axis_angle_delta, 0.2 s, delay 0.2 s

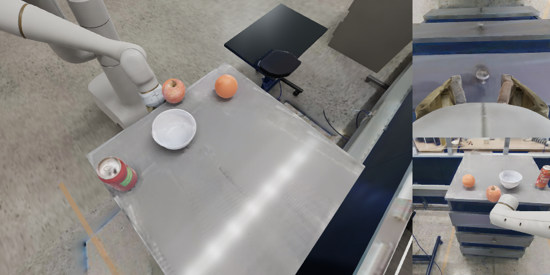R 557 -99 -145, 42 -4 -91, 12 99 1, 57. Camera 975 -321 545, -30 35 -89, 75 67 1

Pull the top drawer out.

position: 0.7 0.3 -1.9; rotation: -0.29 -0.04 0.95 1.3; gripper: 5.6
